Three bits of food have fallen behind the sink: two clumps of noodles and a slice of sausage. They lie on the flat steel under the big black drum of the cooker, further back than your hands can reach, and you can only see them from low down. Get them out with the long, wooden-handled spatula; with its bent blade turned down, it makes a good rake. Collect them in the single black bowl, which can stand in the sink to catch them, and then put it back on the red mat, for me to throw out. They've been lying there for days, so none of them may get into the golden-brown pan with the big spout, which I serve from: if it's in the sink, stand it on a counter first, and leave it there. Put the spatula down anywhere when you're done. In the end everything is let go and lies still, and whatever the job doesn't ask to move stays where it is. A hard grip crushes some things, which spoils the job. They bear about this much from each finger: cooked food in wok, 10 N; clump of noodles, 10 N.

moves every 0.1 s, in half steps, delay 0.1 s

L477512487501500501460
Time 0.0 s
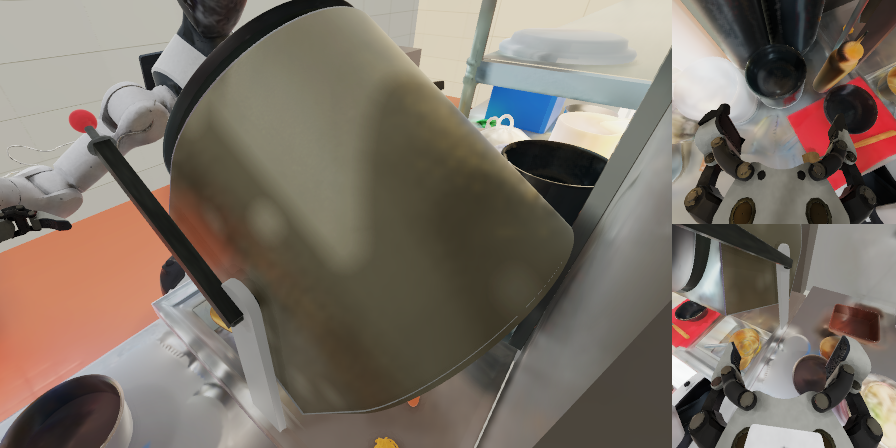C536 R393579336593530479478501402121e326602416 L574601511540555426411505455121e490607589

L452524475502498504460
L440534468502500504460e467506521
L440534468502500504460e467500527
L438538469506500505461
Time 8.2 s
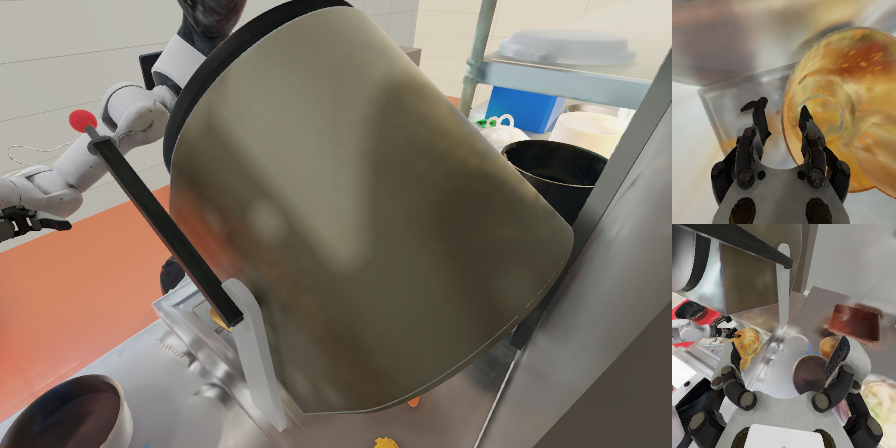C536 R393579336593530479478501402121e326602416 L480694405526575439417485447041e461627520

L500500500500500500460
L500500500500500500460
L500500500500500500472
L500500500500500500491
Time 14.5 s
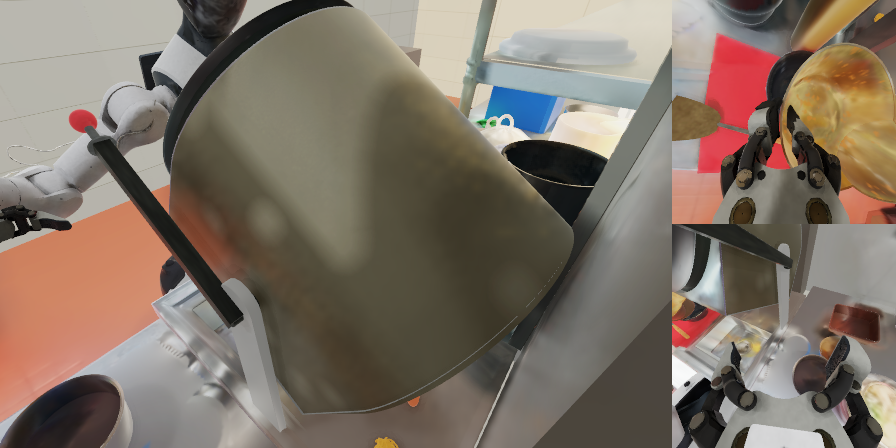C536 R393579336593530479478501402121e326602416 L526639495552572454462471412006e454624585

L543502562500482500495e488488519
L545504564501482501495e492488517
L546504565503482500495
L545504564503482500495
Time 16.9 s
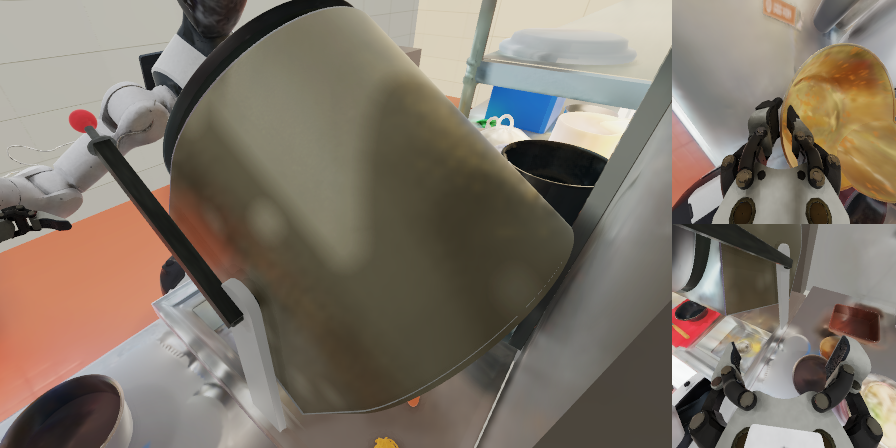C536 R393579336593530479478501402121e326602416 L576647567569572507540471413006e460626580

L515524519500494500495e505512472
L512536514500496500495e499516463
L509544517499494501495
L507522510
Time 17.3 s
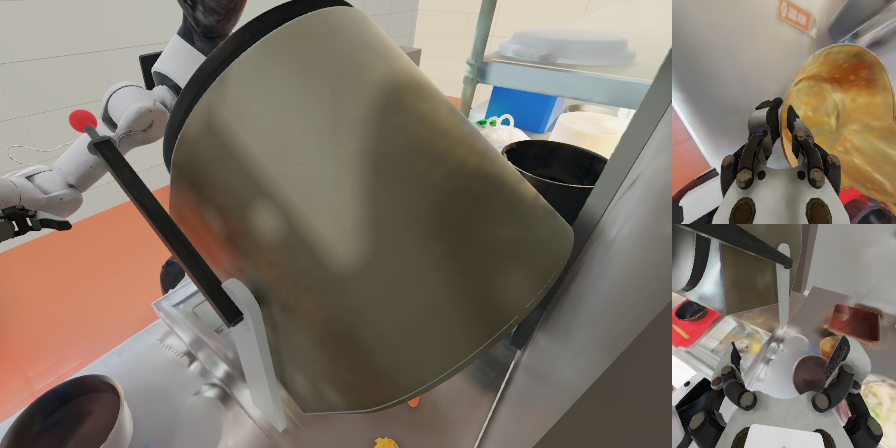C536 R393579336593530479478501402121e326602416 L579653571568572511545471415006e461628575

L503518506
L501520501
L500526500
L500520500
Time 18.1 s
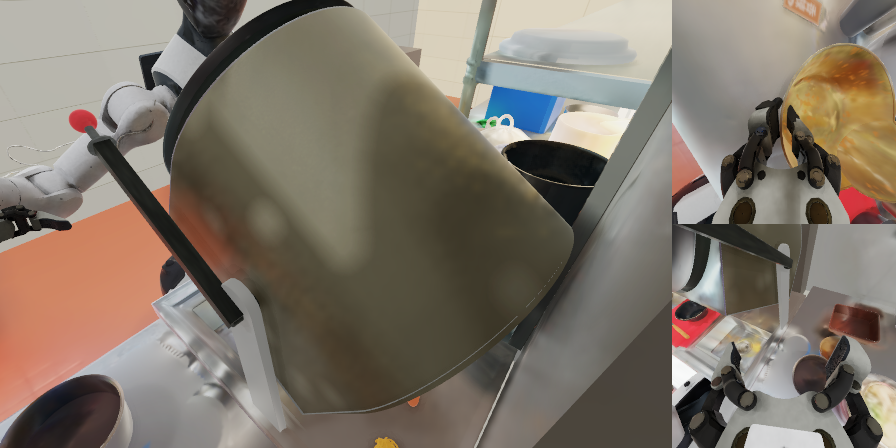C536 R393579336593530479478501402121e326602416 L580660572568572512545471416006e460629571

L502510504
L500506503
hold
hold
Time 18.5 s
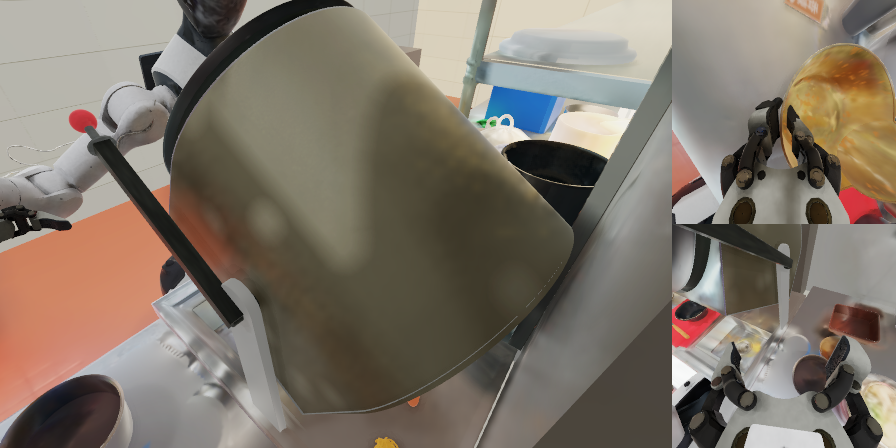C536 R393579336593530479478501402121e326602416 L580661572568572512545471416006e460630570

hold
R507528510506498505460 L501502501501500501531
R515554519510498510460 L500502500500500500531
R519572526515498514460 L500502500500500500524
R519572526515496514460e470486526 L499504499500500500507
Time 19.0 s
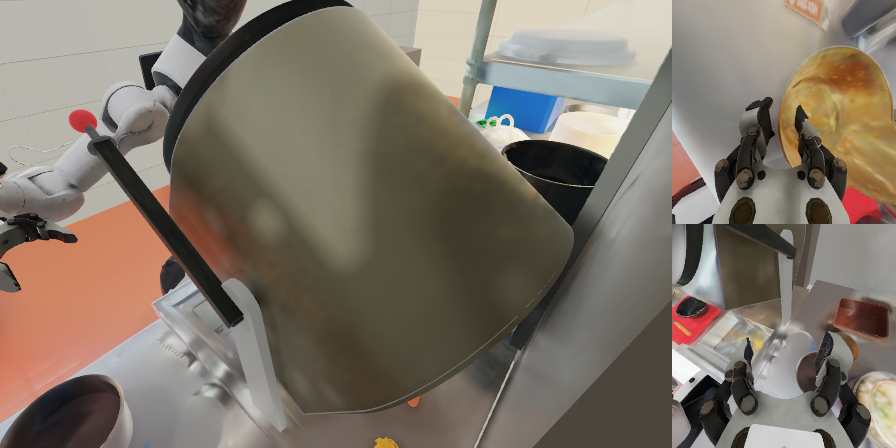C536 R395585339592535481478504402084e325602418 L580661572568572512545471416031e460630570

R518564522510496512467e467476524 L490474499
R513562521510498515481 L479446496
R512550519509498511494 L480430498
R513552521510496510500 L479432494504508498500
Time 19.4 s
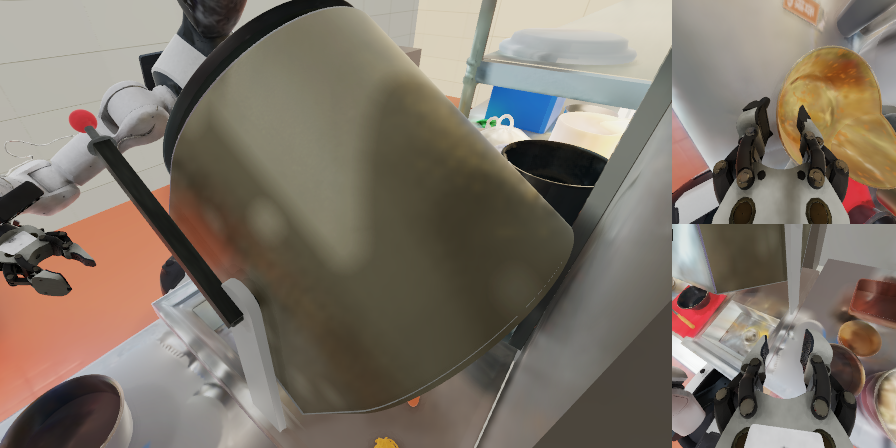C536 R398596343589544486479510403046e321600421 L577655572568573512546471416035e459629572

R513558521512498511500e485484510 L476432488504516498500
R512546517509498508500e482480508 L480446492504514498500
R513552521509496511500 L486470489506520497500
R516562524512496514500 L485486481507530498500
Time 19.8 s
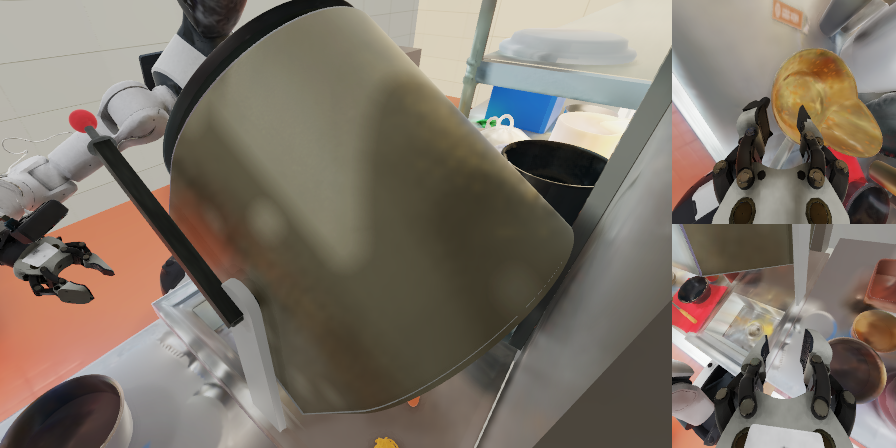C536 R401606346586549490480515403045e319599423 L573644569569572506537473411035e457627578

R521570528515496514500 L484492479508532500500
R521568528513496512500 L485492481508532500500
R522566529513498512500 L484492479508534500500
R525564532513498512500e496488496 L484492479507534498500
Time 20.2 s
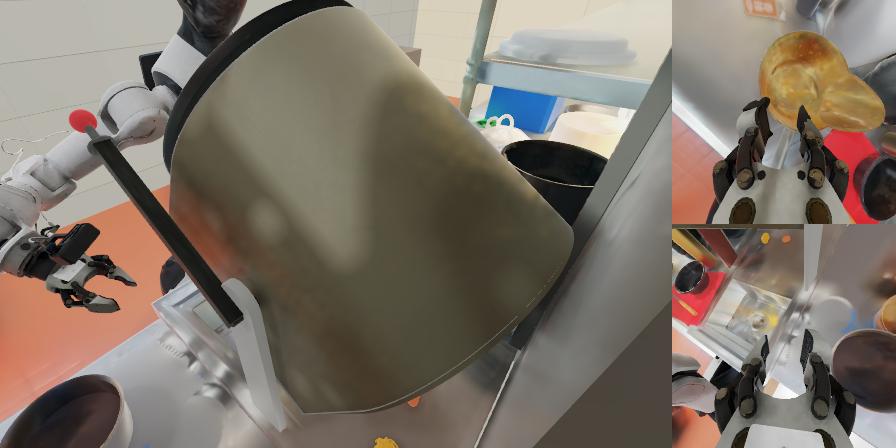C536 R405621351581559497480523405045e319598423 L570642564569572492511478403035e454624583

R528562534512496511500e497486494 L484492479507534498500
R528564537512496514500 L485492481510532498500e494474541
R534558540512498511500 L485492481510532498500e497472544
R537554543510498510500 L485494478508534500500
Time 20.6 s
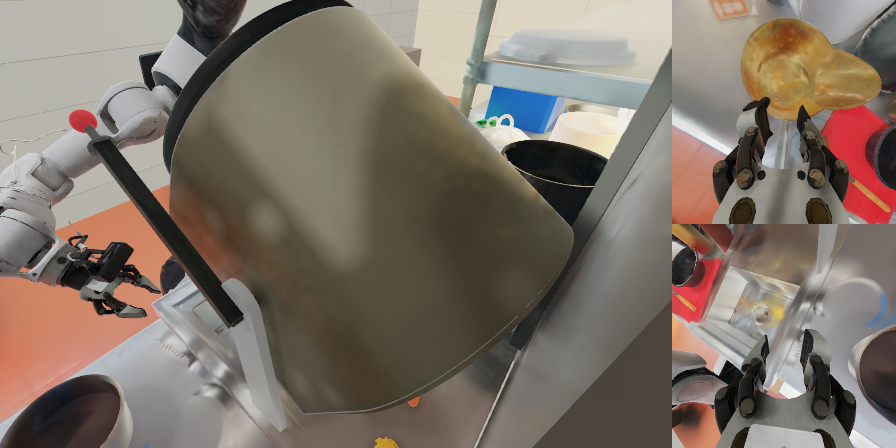C536 R410631357577564502479528406045e318596422 L567641560567572481490483402035e453621589

R538550544510498510500 L484494479507534498500
R540544545509498508500 L485494481508534500500
R544538547507498507500 L485494481508532500500
R547536549506498505500 L485492481508532500500e511468535
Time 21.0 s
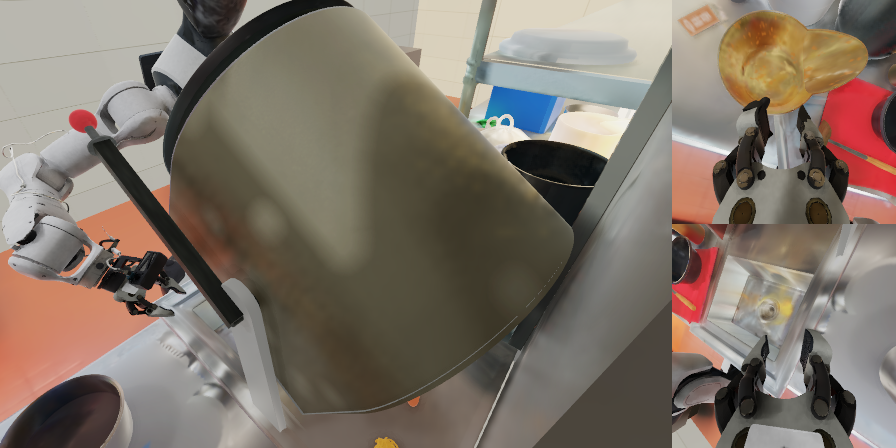C536 R417641365573568506477533408045e319596421 L564640554561573468465488407035e454617594

R548530551506498505500 L485494481508534500500e511466538
R548526554506500503500 L485496481510534498500
R551518554503500503500 L485496481507532498500
R553516555503500503500 L484496479507534498500
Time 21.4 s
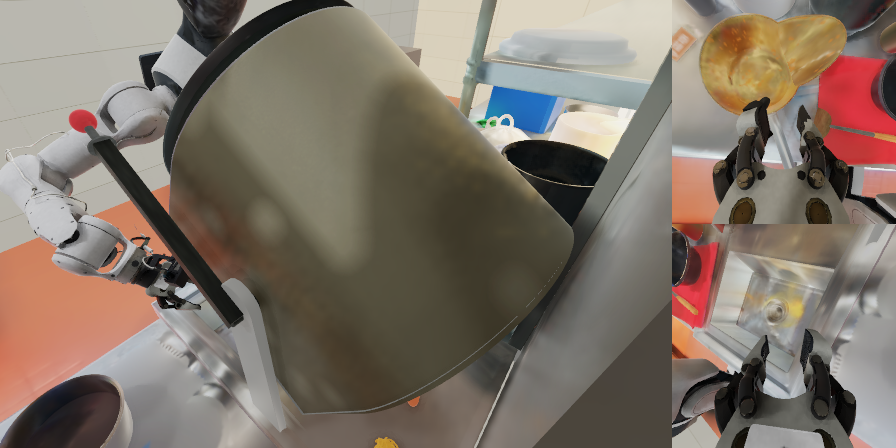C536 R426647375571570508475536410045e320596419 L561639550552574458443494418035e456611600

R553510555 L482498481508534500500e519466529
R553508555503500500500 L481500479508532500500e522462529
R554504556 L478502477508534500500
R556500555499502499500e518514487 L477504475508534500500
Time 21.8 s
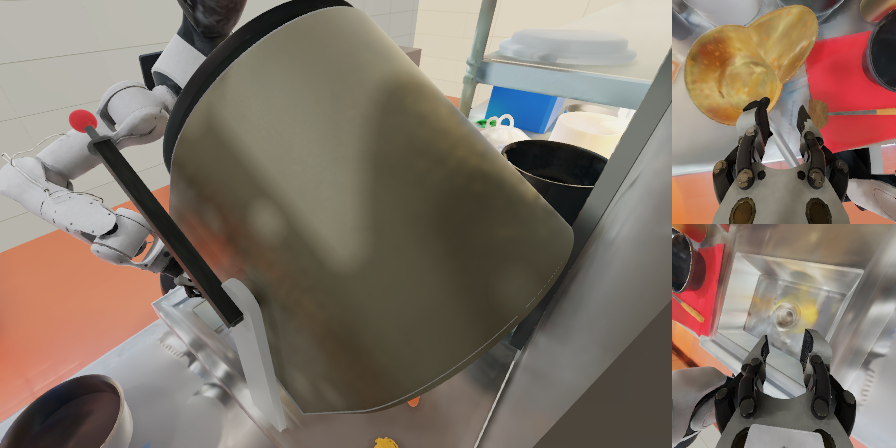C536 R436650385570571508473537411045e323596416 L557638545542576450425498434035e460606605

R554498553e521518489 L475506477508534500500
R557494556501502496500 L474508478508534500500
R556496555 L472508477508534500500
R557496556500502497500 L471510475508534500500e523468516
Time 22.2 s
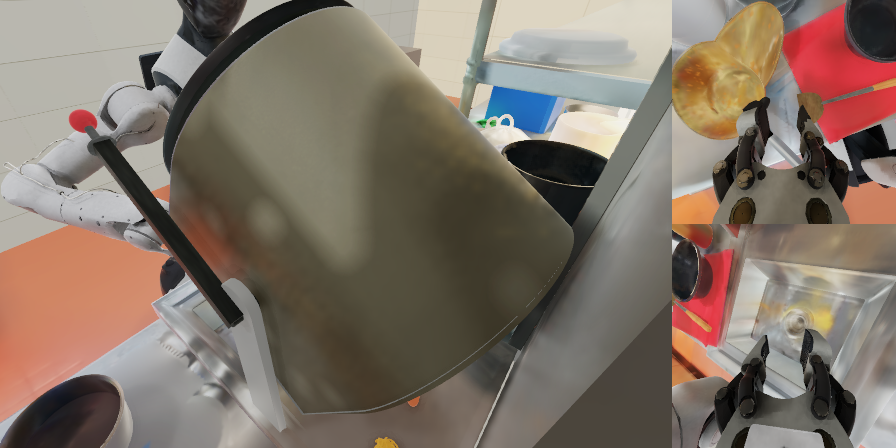C536 R447650395570571506470537412045e327600413 L552639540529579446411502455035e464601607

R557494556 L468512476508534500500e525466515
R558492558501502496500 L467514477508534500500
R558494555 L467514474507534501500
R558494558501502496500 L467512474507534501500
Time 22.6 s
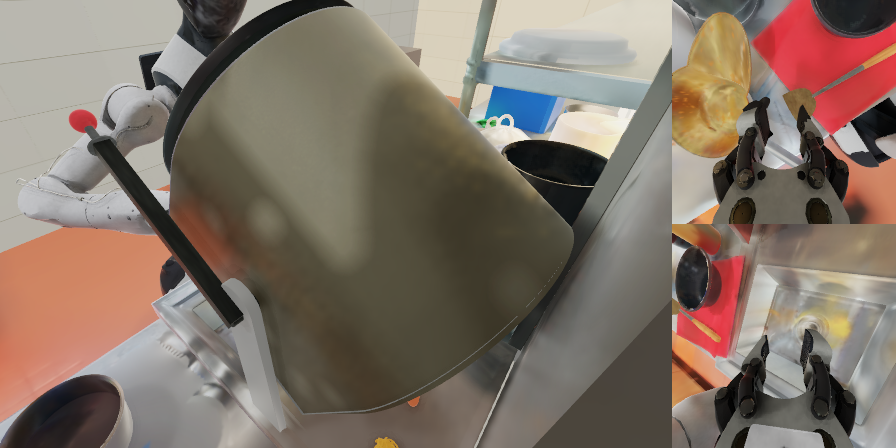C536 R457651405571570504468537413045e334607412 L545641535516582445403505478035e469596609

R558494558 L468512473508534500500
R557494559501502496500 L468512473508534500500e534462507
R558494558 L467512474508534500500e537456507
R559494560503502497500 L465514478508534500500
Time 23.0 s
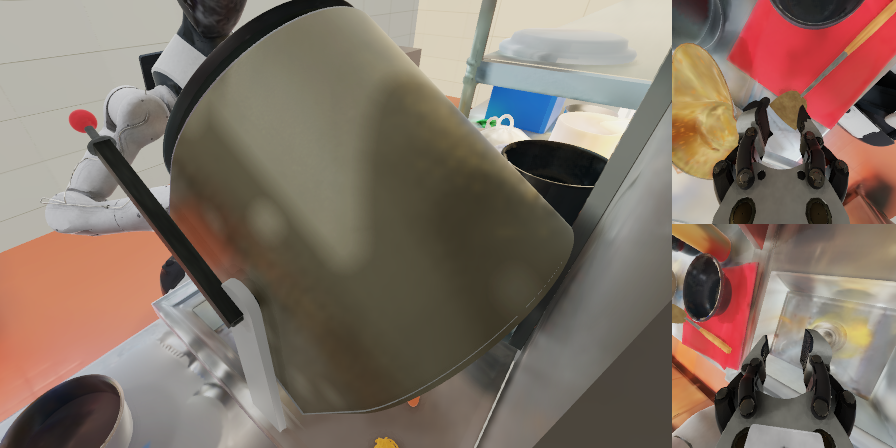C536 R467651415572569502466537413045e344616414 L539643529503585447400506502035e475591610

R558494558 L465514476508534500500
R557496556501502496500 L467512474508536500500e545460496
R557496556 L467510471507536498500e555432497
R557498559501502499500 L465514476508536500500
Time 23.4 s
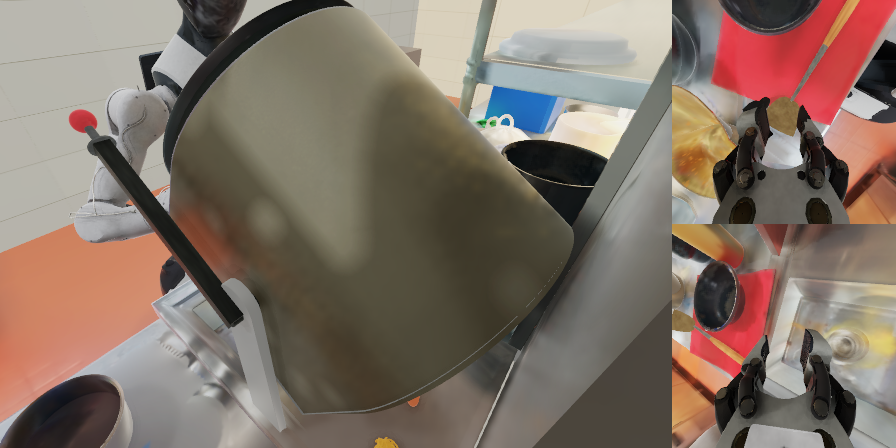C536 R478650425573568500465538414045e356623416 L532645524492587452404506527035e483583609

R557496556501504499500e568534533 L463518481511536500500
R557496556e565534539 L464516480511536500500
R556498560503502497500 L463514479508536500500
R557498559503502497500 L464512477508536500500
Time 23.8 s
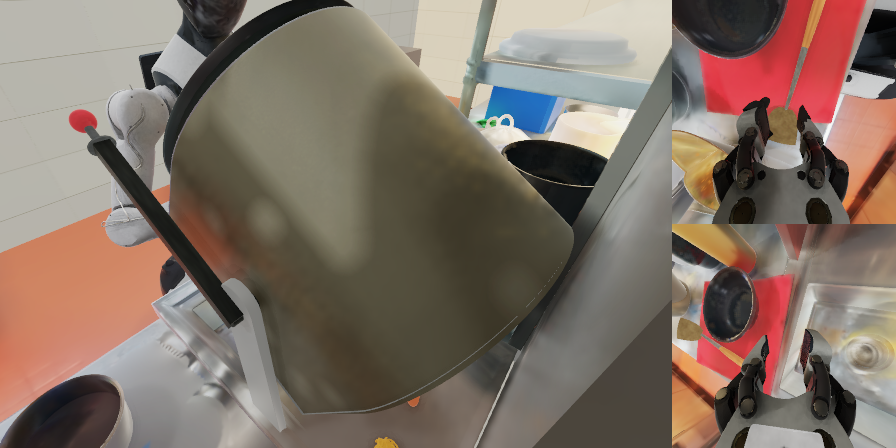C536 R489650435573568498463538415045e368629422 L526648519481590461414504550035e495569605

R557498559503502497500 L465518478508534500500
R556496555500504497500e561520555 L465524478510532498500
R534496537e536518550 L478520491508520500500
R531508534 L483528495504510501500
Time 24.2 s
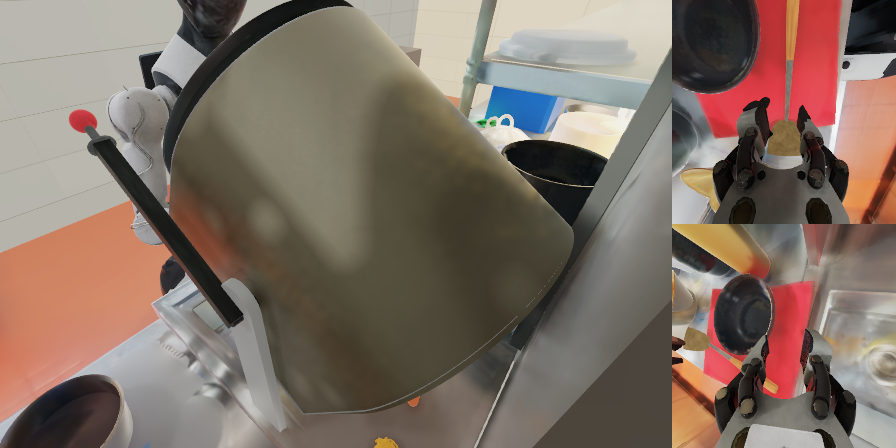C536 R499650444574567496461538416045e380633429 L519651514474592470427502568035e507554595

R533518523 L487536491
R536518523 L484536491503504500500e528470450
R522508515e516510542 L490520496e520472461
R516510507e507510545 L493518502
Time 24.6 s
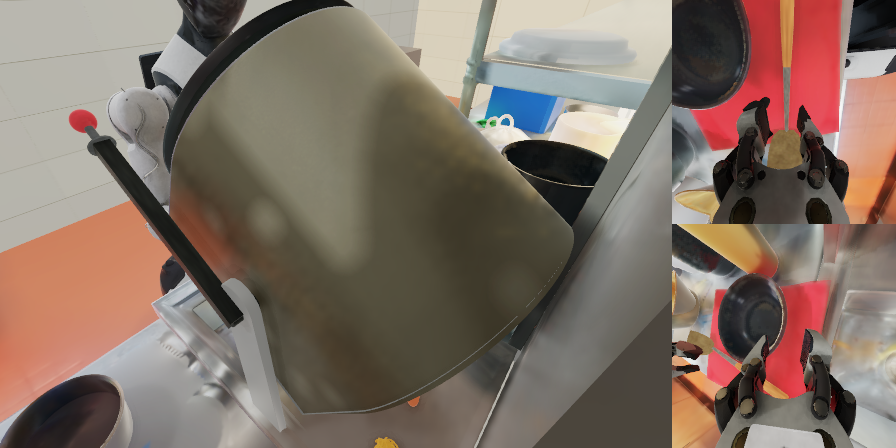C536 R505652449574567496461538416045e385634435 L517657512473592472429501571035e512549587

R513518504 L496518496
R513520501 L494520497
R511516500 L496516496
R511512500 L497512497e509490478
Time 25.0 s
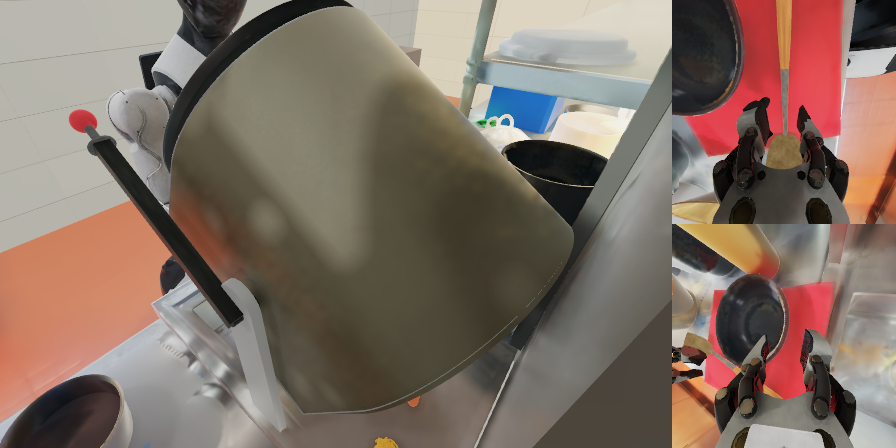C536 R507655449575567496461539416045e386635441 L516660511473592472429501571035e514548583

R511512500e504504523 L497512497e509490478
R510510498e504504525 L497512497
R507512501 L497512497
R504510501 L497508497
